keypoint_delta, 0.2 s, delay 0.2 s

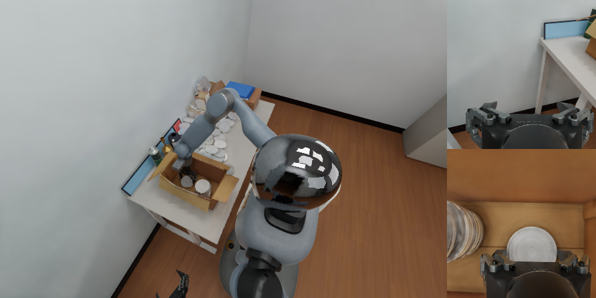R -224 1052 531, -7 99 -14, -91 -1 42, 85. L -240 958 20, -62 57 53, 64 -1 77, 103. Camera 1071, 0 80 60, 100 0 0

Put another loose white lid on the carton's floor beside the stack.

R501506500517498490483499506
